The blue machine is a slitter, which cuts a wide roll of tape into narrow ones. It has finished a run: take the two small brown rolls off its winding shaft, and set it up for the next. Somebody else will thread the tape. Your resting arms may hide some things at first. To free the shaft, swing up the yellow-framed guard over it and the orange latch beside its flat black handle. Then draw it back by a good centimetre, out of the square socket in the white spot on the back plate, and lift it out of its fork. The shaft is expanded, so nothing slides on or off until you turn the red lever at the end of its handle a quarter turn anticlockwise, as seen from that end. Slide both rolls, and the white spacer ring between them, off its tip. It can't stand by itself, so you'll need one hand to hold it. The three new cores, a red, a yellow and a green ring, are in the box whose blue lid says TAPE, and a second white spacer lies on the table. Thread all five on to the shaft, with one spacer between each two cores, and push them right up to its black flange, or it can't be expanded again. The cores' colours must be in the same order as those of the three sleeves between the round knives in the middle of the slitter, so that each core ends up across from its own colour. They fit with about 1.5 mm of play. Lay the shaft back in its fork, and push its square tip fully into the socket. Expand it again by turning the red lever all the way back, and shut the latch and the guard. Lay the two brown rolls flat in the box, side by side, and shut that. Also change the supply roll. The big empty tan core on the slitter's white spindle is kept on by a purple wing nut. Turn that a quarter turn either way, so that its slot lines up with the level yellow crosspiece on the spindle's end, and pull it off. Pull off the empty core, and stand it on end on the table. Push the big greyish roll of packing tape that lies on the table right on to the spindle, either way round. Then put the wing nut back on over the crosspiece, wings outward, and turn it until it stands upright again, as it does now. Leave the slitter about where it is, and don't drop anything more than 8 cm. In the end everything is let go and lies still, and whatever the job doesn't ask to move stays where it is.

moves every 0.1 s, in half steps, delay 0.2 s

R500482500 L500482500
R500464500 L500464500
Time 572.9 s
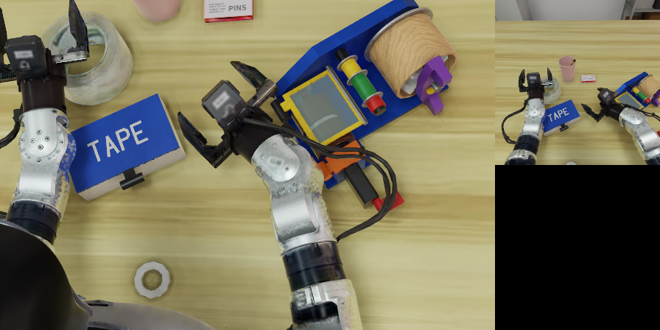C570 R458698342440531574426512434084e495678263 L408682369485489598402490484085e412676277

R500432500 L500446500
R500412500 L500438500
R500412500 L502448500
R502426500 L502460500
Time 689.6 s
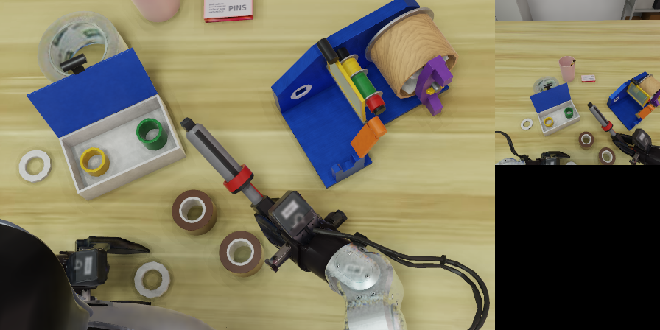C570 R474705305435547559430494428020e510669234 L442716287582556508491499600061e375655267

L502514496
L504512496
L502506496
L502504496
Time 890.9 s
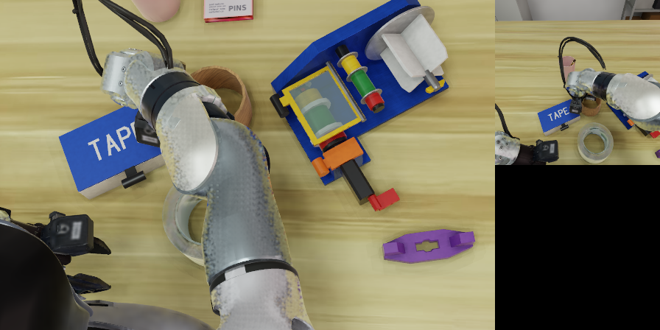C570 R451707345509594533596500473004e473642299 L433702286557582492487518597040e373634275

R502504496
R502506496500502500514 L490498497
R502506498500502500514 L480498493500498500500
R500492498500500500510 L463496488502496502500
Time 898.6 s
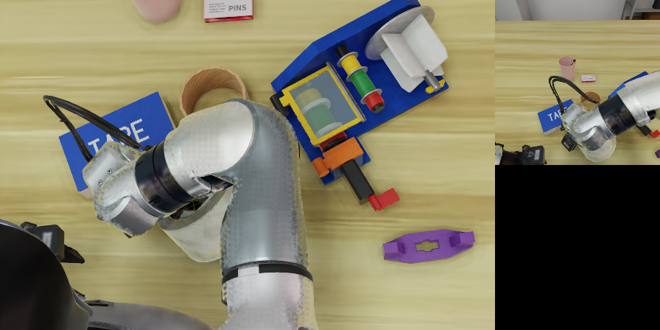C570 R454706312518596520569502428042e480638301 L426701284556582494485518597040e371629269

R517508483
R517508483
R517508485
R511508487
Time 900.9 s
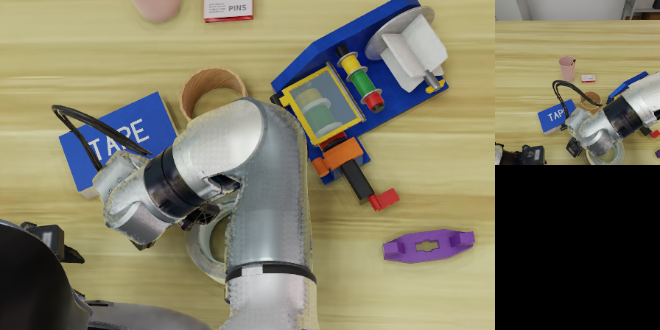C570 R457707308521597515569497428042e481638301 L426701284556582494485518597040e371629269

R493490514506500504500
R493490512506500502500
R495490512506500502500
R497492510
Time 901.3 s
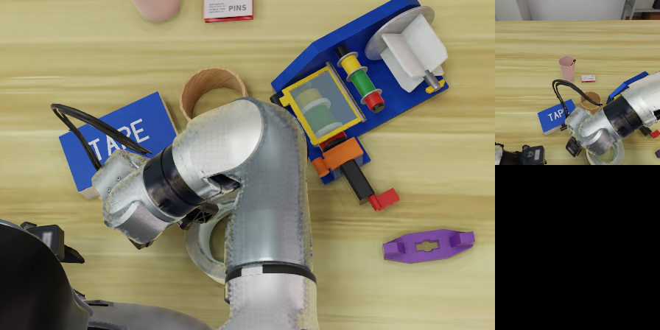C570 R457707308520597516569497428042e481637301 L426701284556582494485518597040e371629269

R499492510
R500492508
R502494506
R504494502
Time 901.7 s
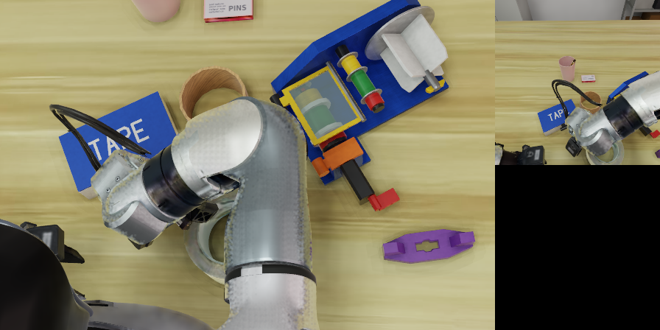C570 R457706308520597516569497428042e481637301 L426701284556582494485518597040e371629269

R506496500
R508498498
R510498495
R512500493
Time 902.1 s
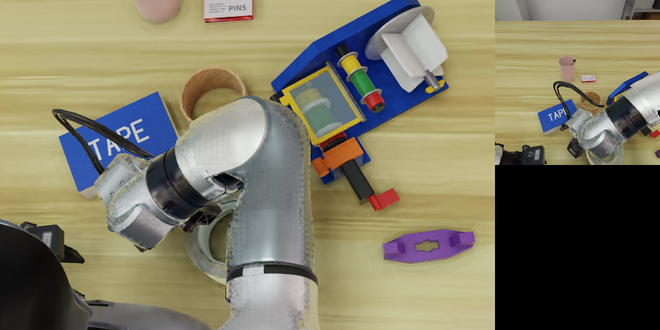C570 R458706307520597517570498428042e482637301 L426701284556582494485518597040e371629269

R512500493
R508498498
R508498500
R508498498
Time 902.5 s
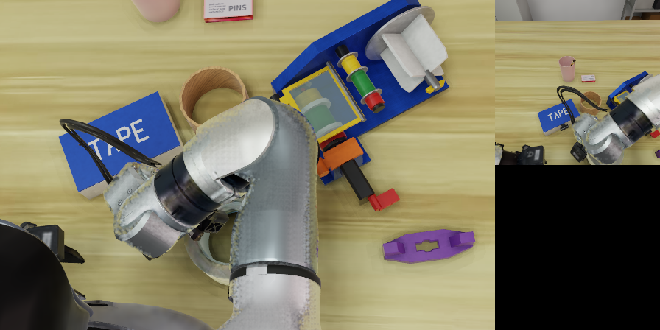C570 R460707305520597517570498428042e484638301 L426701284556582494485518597040e371629269

R506500500
R508500498
R510500495
R508498496
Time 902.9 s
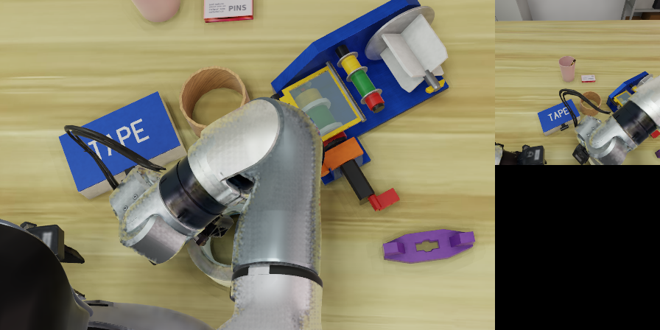C570 R462707304519597517570499428042e485638301 L426701284556582494485518597040e371629269

R504498500
R502498504
R500498506
R500498506
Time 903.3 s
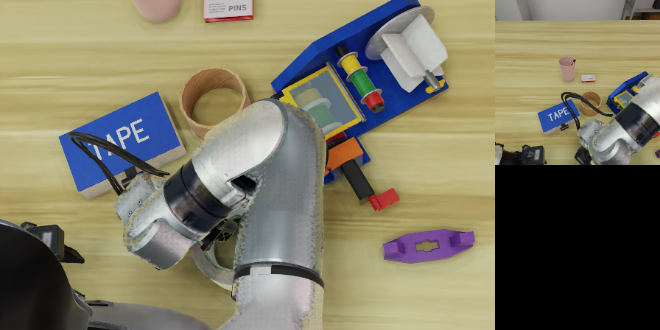C570 R463707303519597517570499428042e485639301 L426701284556582494485518597040e371629269

R500498506
R500498504
R500498504
hold
hold
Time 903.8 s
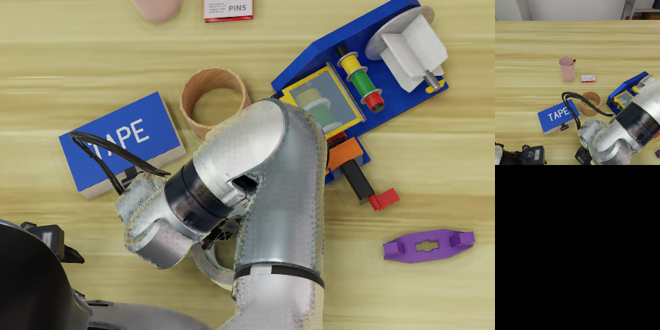C570 R463707303519596518569499428042e486639301 L426701284556582494485518597040e371629269

hold
R496504504
R492508506
R492508508
R492510508
R492512508
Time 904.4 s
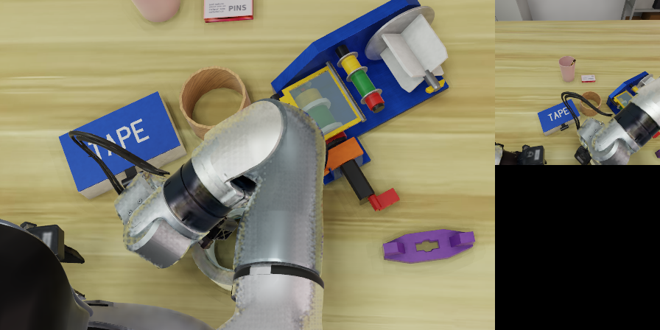C570 R462707303519596518569500428042e485639301 L426701284556582494485518597040e371629269

R492510506
R496506504
R496502502
hold
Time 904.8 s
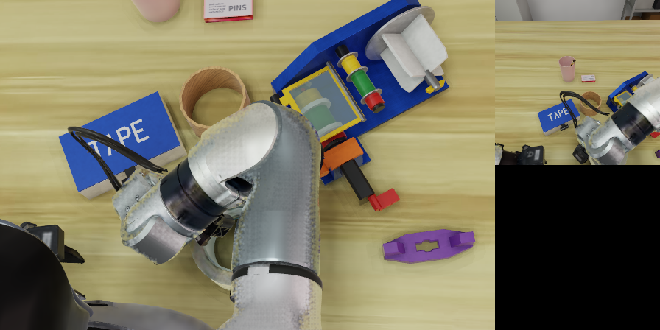C570 R462709304520596518569499428042e484639301 L426701284556582494485518597040e371629269

hold
R498502500500500502460
R498502500500500502460
R498500502500500502473
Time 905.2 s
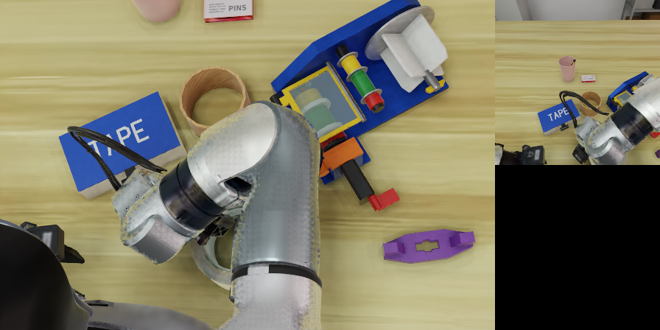C570 R461709305520596518569499428035e484640301 L426701284556582494485518597040e371629269

R500500502500500500481
R500500500500500500481
R500500500500500500481
hold
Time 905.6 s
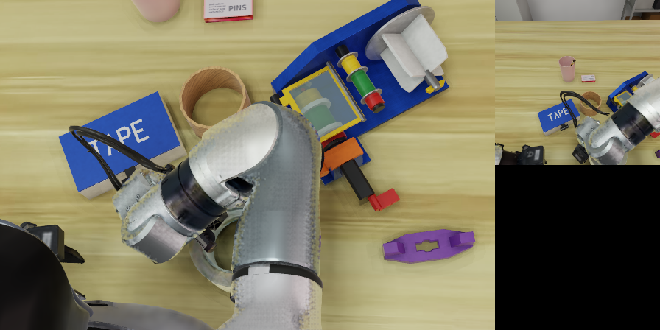C570 R461709305519597518569500428019e484639301 L426701284556582494485518597040e371629269

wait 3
R500488500
R500478500
R500466500
R502462498
R512464503500502504490
R522466507503502510490
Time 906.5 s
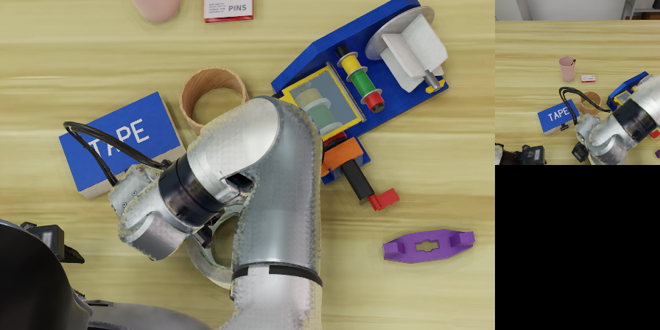C570 R461705305518596519570501428019e486637301 L426701284556582494485518597040e371629269

R537460514505504518490
R541452518507504524490
R551444521514506529490
R551440521520504533490
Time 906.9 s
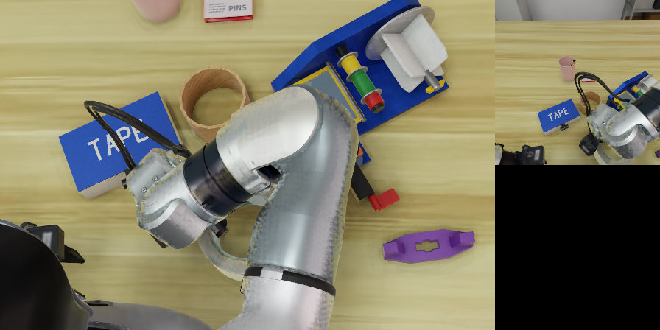C570 R467699308513597520566507425019e495631299 L426701284556582494485518597040e371629269

R553440521526504533490
R553442521530504531490
R553450519534504528490
R553456517535504524490
